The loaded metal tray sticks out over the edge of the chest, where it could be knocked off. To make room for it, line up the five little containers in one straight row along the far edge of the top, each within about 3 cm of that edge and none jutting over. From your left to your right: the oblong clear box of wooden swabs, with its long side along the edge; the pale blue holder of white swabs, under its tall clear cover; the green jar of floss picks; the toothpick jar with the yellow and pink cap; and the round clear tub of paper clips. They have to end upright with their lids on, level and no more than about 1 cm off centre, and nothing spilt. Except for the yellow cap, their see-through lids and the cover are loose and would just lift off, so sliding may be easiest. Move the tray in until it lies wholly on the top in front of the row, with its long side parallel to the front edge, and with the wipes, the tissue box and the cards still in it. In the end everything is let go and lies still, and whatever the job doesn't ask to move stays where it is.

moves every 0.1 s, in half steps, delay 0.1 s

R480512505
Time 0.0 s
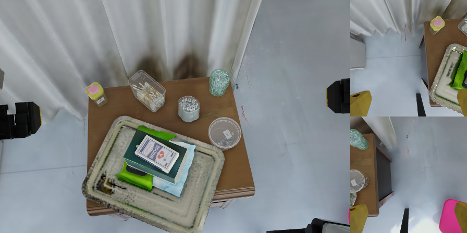C565 R593634322496587549600500507094 L416635313496588548600501506094

R458522509
R422544518502500501500
R400550522508504500500
R388554529512508501500
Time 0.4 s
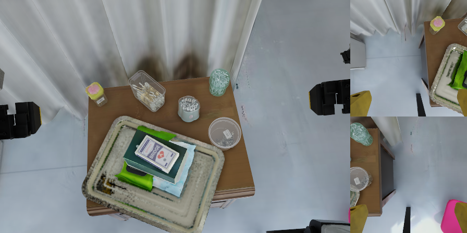C565 R584641324494589545599500512094 L416635313496588548600501506094

R386550537516514502500
R388550546518518503500
R387554549518518503500
R386560553516518502500
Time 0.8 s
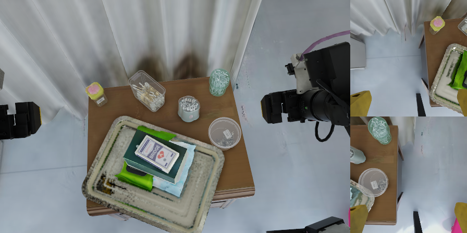C565 R562652326493588547599500516094 L416635313496588548600501506094

R384564553513518504500
R380560552515518504495
R378560551515518504495
R376560549515516504500
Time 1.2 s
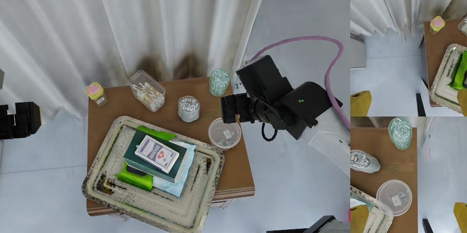C565 R544663331494587549599499514093 L416635313496588548600501506094

R376558549515514504500
R378546551517514507500
R378534551518512509500
R403520544518512509500
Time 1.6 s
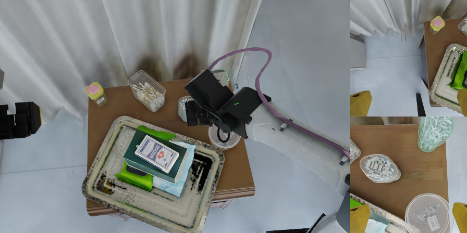C565 R522679336496587550599497512090 L416635313496588548600501506094

R426512535515510506500
R462498525513508504500
R482488520512508503500
R494484513508506502500
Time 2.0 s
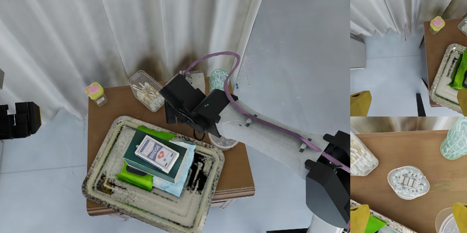C565 R511684340495584554600500510090 L416635313496588548600501506094

R495486509506506500500
R496486507506504500500
R498488508506504500500
R499494504
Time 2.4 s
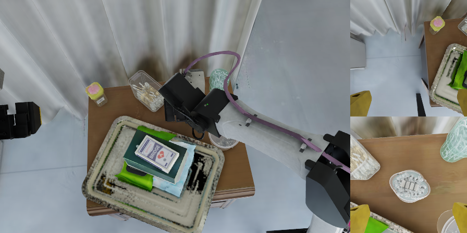C565 R510683341495583555600501508090 L416635313496588548600501506094

R498496501
hold
hold
hold
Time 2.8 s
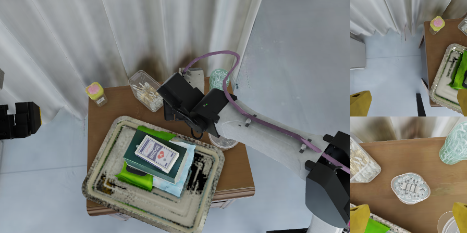C565 R510681342496582557600500507090 L416635313496588548600501506094

R502504499
R502504499
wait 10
R504522509
R504542522
R502560530
R499566535
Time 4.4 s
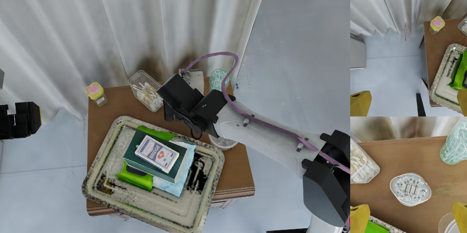C565 R510684343496582557600500507090 L416635313496588548600501506094

R495556532
R489540530
R489528526
R490524522
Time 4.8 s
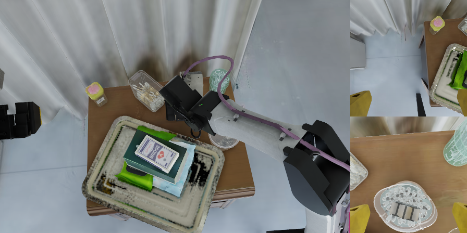C565 R511694347498583556600498506090 L416635313496588548600501506094

R492516514
R493510509
R495506505499498502495
R497506503499498502495
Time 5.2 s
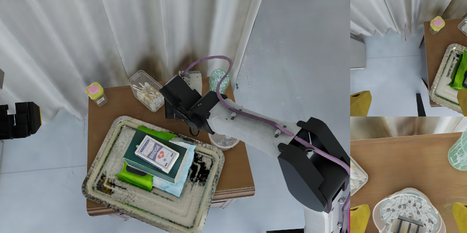C565 R510696349497582557600499506089 L416635313496588548600501506094

R497506503499498502491
R497504503499498502491
R499506502498498499491
R499504502498500499491
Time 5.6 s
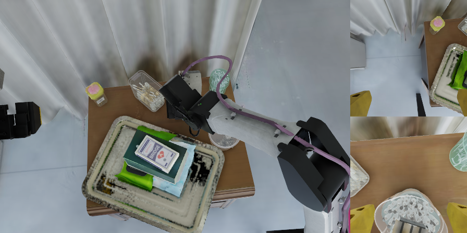C565 R510696349496582557600500507077 L416635313496588548600501506094

R500502500498500499491
R498498499500500500491
R499496502500500500491
R499494502500500500491
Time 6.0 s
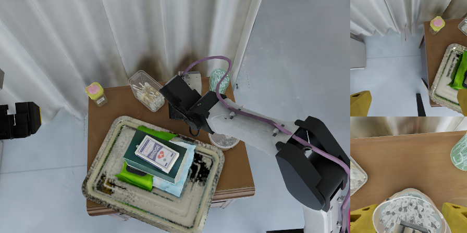C565 R510697349496583556600500507067 L416635313496588548600501506094

R500496500500500500495
R499494502500500500495
R500488500500500500495
R500482500500500500506
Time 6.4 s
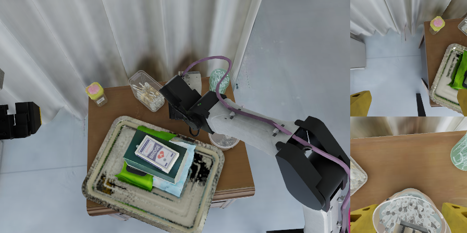C565 R510697349496583556600500507067 L416635313496588548600501506094

R498482501
R498484501
R499486502
R500490500
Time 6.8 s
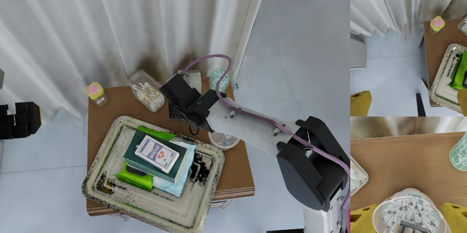C565 R510696349497583556600499507067 L416635313496588548600501506094

R499490502
R498490501
R498490501
R498490501
R499490502
R499492502
R499492502
R499492502
R500492500
R500492500
R500494500
R500494500
R500494500
R500494500
R500494500
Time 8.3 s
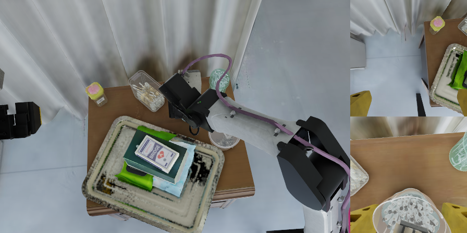C565 R510695349497583556600499507067 L416635313496588548600501506094

hold
hold
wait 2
R518496503
R536490504
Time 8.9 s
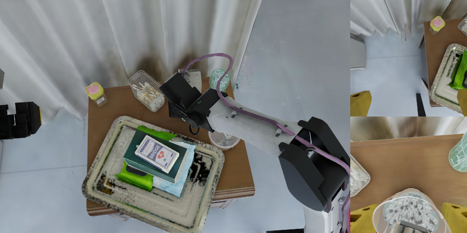C565 R510694349496583556600500507067 L416635313496588548600501506094

R560492506
R577500507
R573510506
R563518505
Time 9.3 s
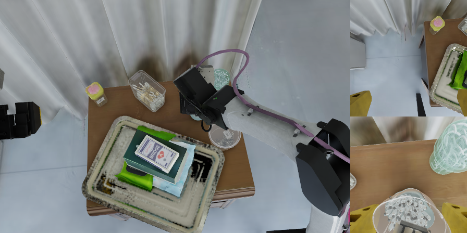C565 R518692350497582557600500505067 L416635313496588548600501506094

R541526503
R527532501
R508528500
R500520500
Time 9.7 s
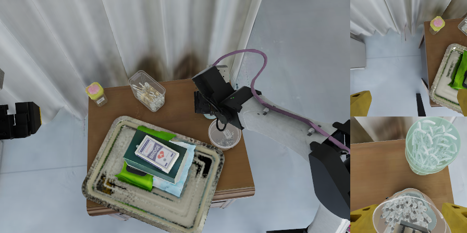C565 R528694351498583556600499505067 L416635313496588548600501506094

R494512500
R494510498
R497512497
R499512498
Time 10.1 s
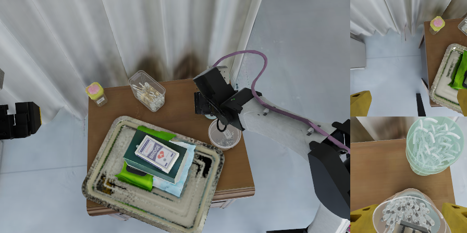C565 R528695351497583556600499506067 L416635313496588548600501506094

R499508498
R498506499
R500504500
R502506499
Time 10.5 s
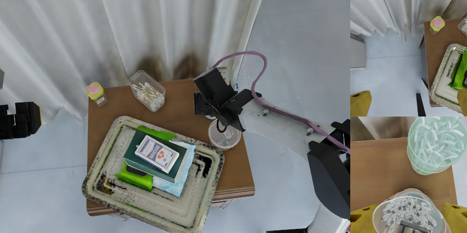C565 R527695351496583556600500507067 L416635313496588548600501506094

R501504498
R501504498
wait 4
R500502500500500500528
R500502500500500500528
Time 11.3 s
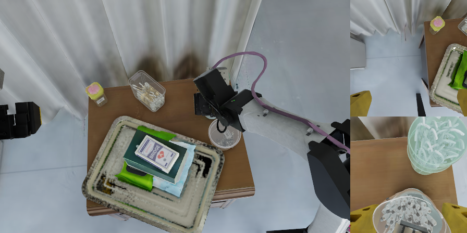C565 R528696351496583556600500507072 L416635313496588548600501506094

R500502500500500500516
hold
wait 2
R499488489 L506514514501508498500
R497474481 L513528528502518499500
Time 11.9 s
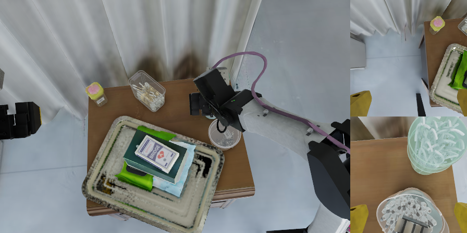C565 R528696351496583556600500507094 L416635313496588548600501506094

R500456471 L524558556504534499495
R500440463 L536574581507548498495
R503426459 L542586601511558497493
R509422459501500498500 L545590614515564498500
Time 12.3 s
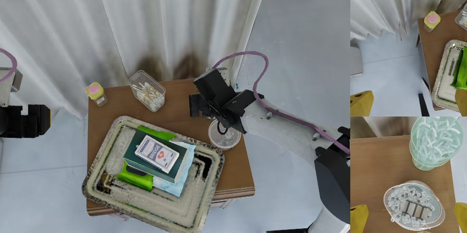C565 R527691348495583556600500508094 L419646319504589546600500492089

R547420459499494498500 L546588619518566497494
R580418460499488498500 L548584619520570495500
R608418455499478498495 L548584619520570495494
R627430452495472495495 L551586614521570493500
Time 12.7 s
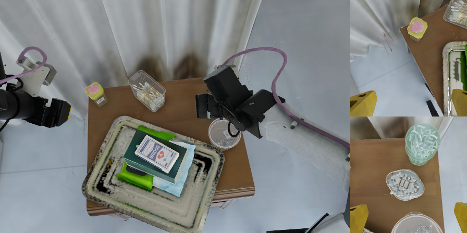C565 R534679343492582557599502511093 L424663335519588543593498462081

R623442447491464493494 L552582606519568493495
R613448444488458492500 L551574601519566493500
R602454441488456492500 L543546585521554493500
R593458441488456492500 L537524568521544493500
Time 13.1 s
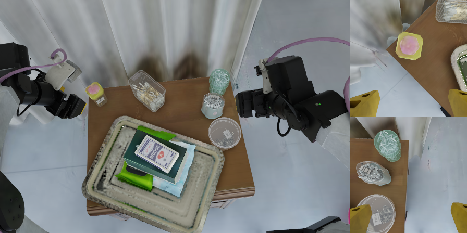C565 R556667338488582556598500520087 L430681349534587537577497436076

R564466447489460495500 L528502541516530494500
R541468457490464497500 L522490525512520493500
R511474470496470501500 L517488513508512494500
R495480480498478501500 L516490509504508493500
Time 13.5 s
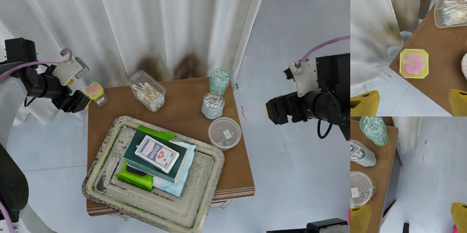C565 R570663333484585550595499532087 L432683355539584537568501427076

R490484485499486502500 L514492508502508492500
R491482489501490502500 L514492508502506492500
R491482493501494502500 L513496504502506494500
R491480493503496503500 L509502496
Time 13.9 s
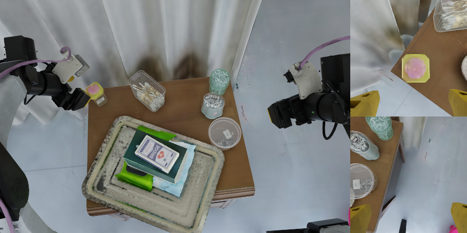C565 R570663331482586547593499538087 L433682356541583538567502425076

R495482496 L505504495
R495486496 L501504496
R496494499 L499504496
L499502498
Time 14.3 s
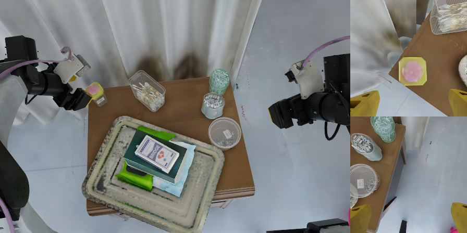C565 R570661331480585548592499539087 L434682356543582538565501424076

hold
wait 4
L504520507
L511540513500498500500
L519558520
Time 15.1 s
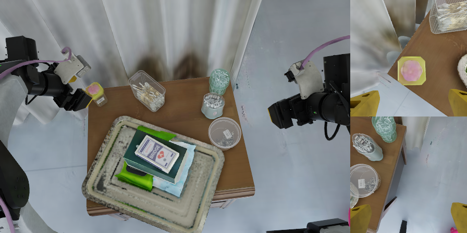C565 R569661330480585548592499540087 L434683356543582537565500424076

L523568521
L519560520
L513548522
L507538521501494502500
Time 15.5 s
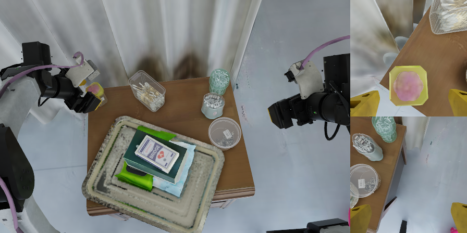C565 R569661330480585548592499540087 L438692358545582535564498423076

L505532518501494502500
L501526511
L498518506
L496514501501496504495
